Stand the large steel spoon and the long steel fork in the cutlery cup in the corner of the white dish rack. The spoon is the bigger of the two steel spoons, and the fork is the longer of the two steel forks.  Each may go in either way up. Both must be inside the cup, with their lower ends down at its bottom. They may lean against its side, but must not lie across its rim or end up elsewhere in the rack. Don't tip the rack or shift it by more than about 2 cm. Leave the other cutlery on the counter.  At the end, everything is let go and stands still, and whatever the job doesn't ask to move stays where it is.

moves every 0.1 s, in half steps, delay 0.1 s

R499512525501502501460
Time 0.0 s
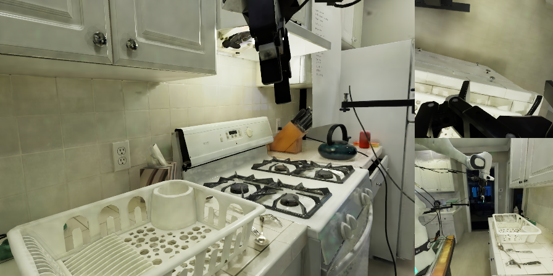C509 R520501327504595470459474413085e635424325

R500524551503504500460
R499536576504504502462
R501546594505504503473
R500548596507504505483
R502550595507502505492
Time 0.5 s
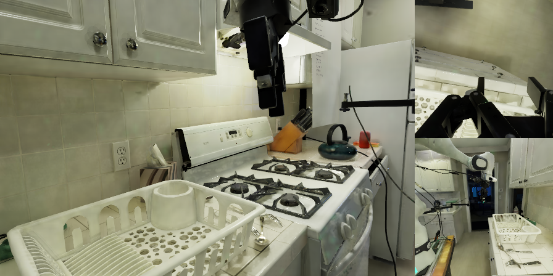C509 R520506336502596471456475414048e634424326

R502550592507502505500
R504552591508502503500
R502538568508500503500
R502540568508500503500
R502542571507500505500
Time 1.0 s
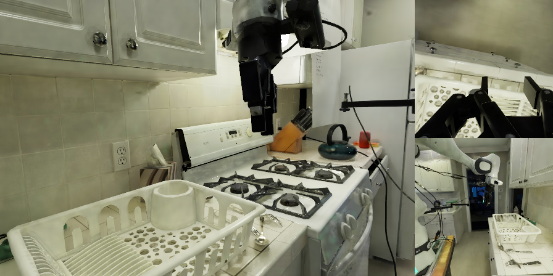C509 R521515351500596474453477415044e631425329

R504548582508502506500
R505540568507500505500
R507544571507500502500
R506546573508500503500
R504552582508502503500
